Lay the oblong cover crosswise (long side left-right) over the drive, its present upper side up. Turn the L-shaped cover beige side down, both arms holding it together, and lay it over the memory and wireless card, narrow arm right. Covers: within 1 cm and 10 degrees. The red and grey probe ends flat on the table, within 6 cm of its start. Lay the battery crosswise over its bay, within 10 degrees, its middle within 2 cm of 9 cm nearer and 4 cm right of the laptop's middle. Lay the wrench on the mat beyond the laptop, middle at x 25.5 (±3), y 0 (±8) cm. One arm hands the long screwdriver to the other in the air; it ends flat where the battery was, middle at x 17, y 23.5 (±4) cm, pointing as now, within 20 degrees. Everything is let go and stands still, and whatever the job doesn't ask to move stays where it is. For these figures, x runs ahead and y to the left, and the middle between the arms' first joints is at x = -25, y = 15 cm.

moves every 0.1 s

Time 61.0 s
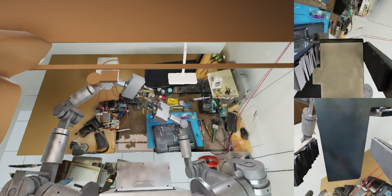C563 R506730360412473539524545586062e587782258 L516722374586550495550418529051e388705333

R498499500e508503504
R498499501e509504504
R498500500
R498499500
R498500501
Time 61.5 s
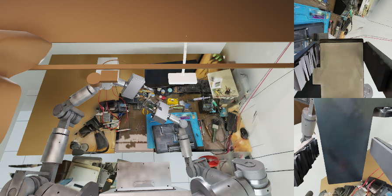C563 R505729360412473539524545586062e589783259 L516722374586550495550418529051e388705333

R498500501
Re506503503
R499500500500500500495e507503503
R500500500500500500495
R500500500500500500493
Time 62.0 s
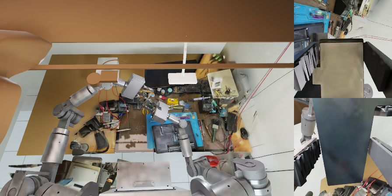C563 R504729360412473539524545586056e590783260 L516722374586550495550418529051e388705333

R500500500500500500493
R500500500500500500493
R500500500500500500493
R500500500500500500493
R500500500500500500495
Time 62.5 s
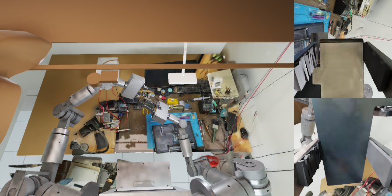C563 R504729361412473539524545586049e590783260 L516721374586550495550418529051e388705333

R500500500500500500495
R500500500500500500507
hold
hold
hold
R501501499496500492500 L499499500496500493500
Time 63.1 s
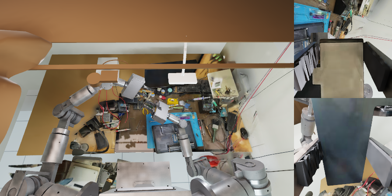C563 R504729361412473539524545586049e590783260 L516721374586550495550418529051e388705333

R502501499492500485500 L498498501492500485500
R503500499492500484500 L497500502491500484500
R504500500492501484500 L497501502491500484500
R504499500492501484500 L498500501491500484500
R503498499492500484500 L498501501491500484500
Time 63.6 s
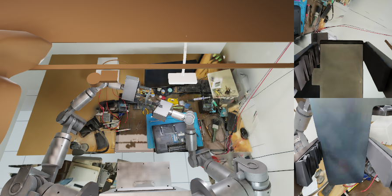C563 R506730360409512541541549577049e593779276 L515721374598518488521412542051e385725329

R503497499492500484500 L498500502491500483500
R503497500492500484500 L498500501490500484500
R503497500492500485500 L498501501490500484500
R502496499493500485500 L497501501490500483500
R502496499492500484500 L498501501491500484500
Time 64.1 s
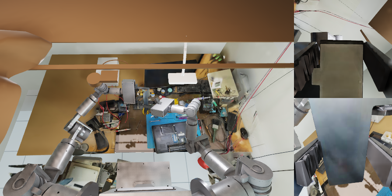C563 R508730359419546536556545570049e588766296 L514721375598483488493418556051e389741322

R503495500492500484500 L498501502491499484500
R501495501496500492500 L499500501494500491514
R499496501 L501502500498500499511
hold
hold
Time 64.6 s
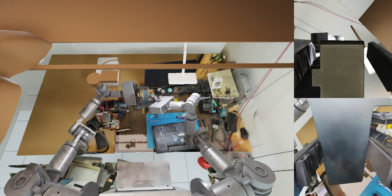C563 R508730359424557532561542567049e585758304 L513720375595472490483423561063e393747318

hold
hold
R503498499
R505496498
R505496498
R505496498
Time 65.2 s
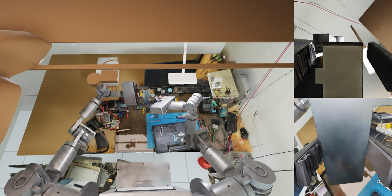C563 R510728358424557532560542568049e585757304 L513721375595472490484423561063e393747318

R504497499
R503497499
R502496499e495498498
R502496500e494497498
R501496499
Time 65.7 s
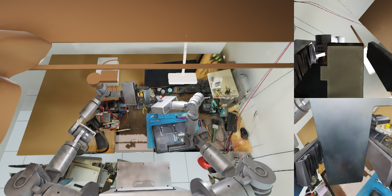C563 R511726357424557532560542568049e584756304 L513721375595472490484423561063e393747318

R501497499
R501497499
R502497500
R502498500
R501498500
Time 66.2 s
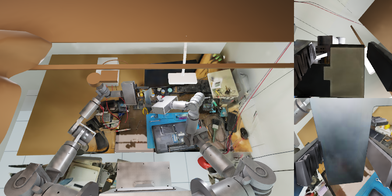C563 R512725357424557532560542568049e583756305 L513721375595472490484423561063e393747318

R501498500
R501498500
R501498499
R501497499e494498497
R501497500e494498497
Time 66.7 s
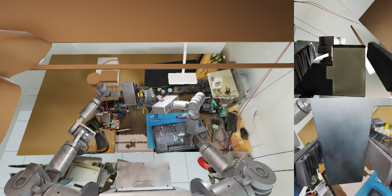C563 R512724357424557532561542568049e582755305 L513721375595472490484423561063e393747318

R500498499
R501498500
R501498500
hold
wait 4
R502503499501499498500e503501501
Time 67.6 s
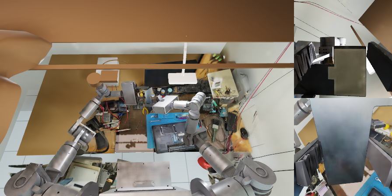C563 R513723357424557532560542568049e582754305 L513721375595472490484423561063e393747318

R505511495504496494500e512504505
R510524489508492488500e523509508
R517539485510489482500e534512510
R525553481511486477500e544513512
R534565477510483473500e552514512
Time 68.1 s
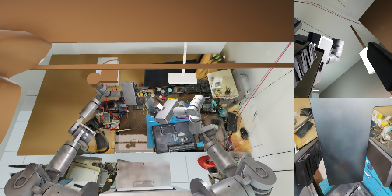C563 R522743348439574529552510585049e600759310 L513721375595472490484423561063e393747318

R546575474507480471500e558513510
R558582471504479469500e563511507
R569583468501479468500e563508504
R579579466497479468500e563505500
R581570464493481471500e558502497
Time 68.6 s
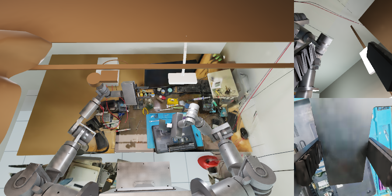C563 R558787330481597513510488599049e632764314 L513721375595472490484423561063e393747318

R579556465492484475500e553501494
R571543469492487479500e544499493
R554530475492490485500e533498494
R531515485495494492500e518498497
R511505495499498497500e506499499
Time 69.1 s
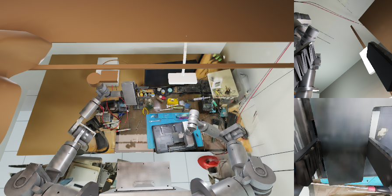C563 R587804318509600501488500599049e650764311 L513721375595472490484423561063e393747318

R502501500
hold
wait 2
R498506500
R497511500
R497511499500501499500
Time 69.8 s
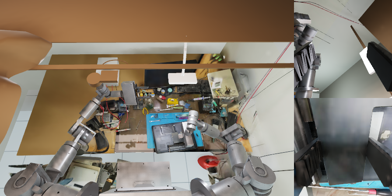C563 R586807318509600501489500599049e651765311 L513721375595472490484423561063e393747318

R498507499
R500504499e497507494
R500503500e498507493
R499502499
hold
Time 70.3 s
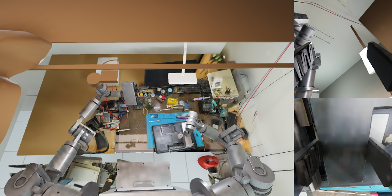C563 R586809318510599501489500599049e650767309 L513721375595472490484423561063e393747318

R500500500500499500514
R500500500500499500506
R500500500500500500495
hold
hold
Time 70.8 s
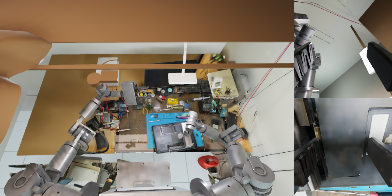C563 R586809318510599501489500599055e650767309 L513721375595472490484423561063e393747318

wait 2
R501494500
R502488500
R502487501
R502487501
R503487500
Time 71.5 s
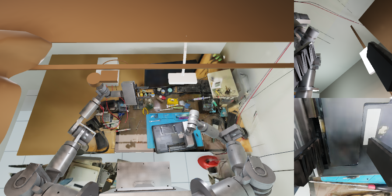C563 R587803318510599501489500599055e649765311 L513721375595472490484423561063e393747318

R503487500e495501500
R502488501e494501500
R500494500
hold
hold
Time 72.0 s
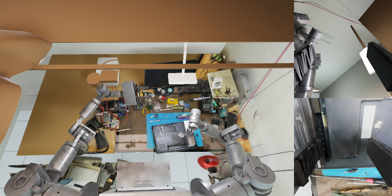C563 R588799318510599501489500599055e647765311 L513721375595472490484423561063e393747318

hold
L496506493502503503500e495498502
L482526476507510514500e478493506
L459558460511516529500e456487510
L429591454512519542500e439482509
L394616456509519553500e431478505
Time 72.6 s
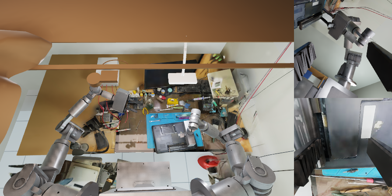C563 R588799318510599501489500599055e647765311 L489753355589527463543423547063e373741321

L360622464505515560500e429476499
L414566484503506534500e459486498
L407553488501502533500e461487494
L357569476499503549500e448482489
L369549480500500542500e453484487
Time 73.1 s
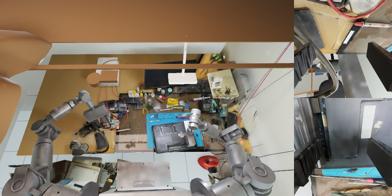C563 R588799318510599501489500599055e647765311 L423795340532583454591486538063e346731318

L419524487500499525500e472491490
L471507495499500509500e491497496
L496501500
hold
hold
